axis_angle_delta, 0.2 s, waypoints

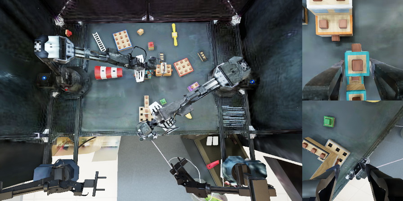R -241 -63 173, 0 1 -100, -82 -57 0, 47. L 37 5 62, 1 -48 -87, -100 -2 0, 31. Camera -310 -5 1035, 19 -1 -98, -1 -100 1

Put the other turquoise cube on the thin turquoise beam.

right position: 0.0 0.0 0.0; rotation: -0.92 -0.09 -0.37 0.2; gripper: 4.8
left position: 0.4 0.0 -0.8; rotation: -0.96 -0.27 0.06 0.8; gripper: 1.9
